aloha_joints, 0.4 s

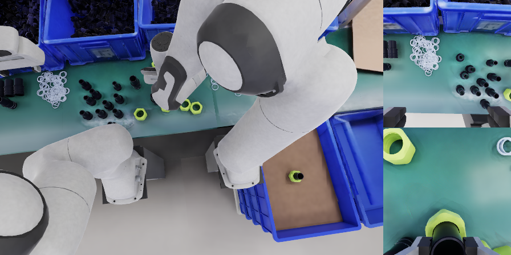R joints 28 6 10 -162 -4 168 97, 283 -4 77, -1 0 -100, -18 -98 0, 29. L joints 15 -38 19 -157 14 121 67, 279 424 303, 0 0 -100, 2 -100 0, 78. Camera -81 -36 865, 22 -3 -97, -12 -99 0
[0.265, -0.655, 0.338, -2.744, 0.239, 2.103, 1.173, 1.00, 0.484, 0.112, 0.168, -2.829, -0.078, 2.933, 1.696, 0.37]

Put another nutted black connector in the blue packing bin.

[0.265, -0.655, 0.338, -2.744, 0.239, 2.103, 1.173, 1.00, 0.476, -0.016, 0.194, -2.851, 0.012, 2.830, 1.618, 0.25]
